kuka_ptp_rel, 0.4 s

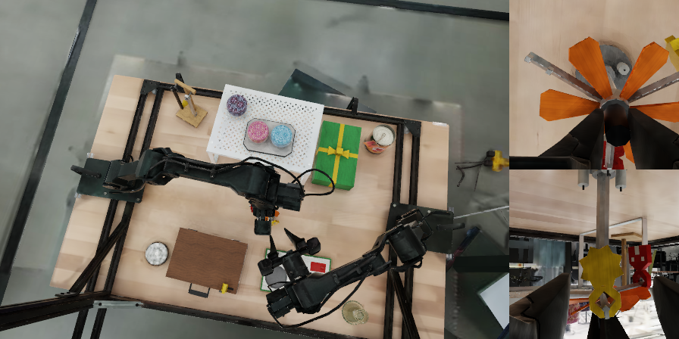R joints 36 123 88 -61 65 -81, -99 -61 125, 76 49 -43, -54 84 2, 42. L joints -2 130 128 -80 -1 -7, -25 -11 158, -1 -14 -99, -100 -9 3, 11. Camera -198 -5 1147, 27 4 -96, 16 -99 0

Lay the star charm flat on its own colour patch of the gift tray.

R: PTP_REL {A1 -4.30, A2 1.36, A3 3.11, A4 -1.31, A5 -3.73, A6 -7.80}
R: GRIP(42.2)
L: GRIP(0.0)
